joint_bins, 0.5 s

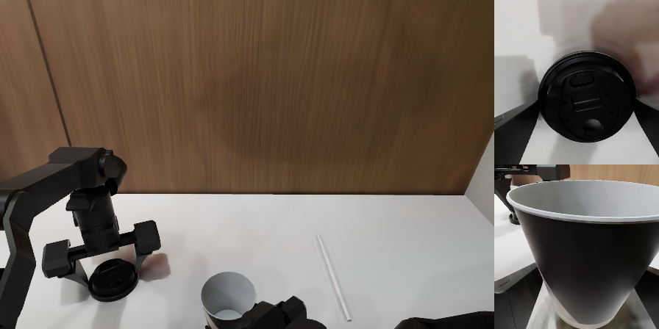R joints 38 122 33 76 0 0, 365 30 33, 77 59 -23, 61 -80 -1, 70. L joints 0 138 118 -70 0 -21, 466 250 21, 0 0 -100, 35 -94 0, 83. Camera 35 30 541, 84 -5 -53, -3 -100 4

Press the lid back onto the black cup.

128 128 128 128 128 128 205 128 128 128 128 128 128 205
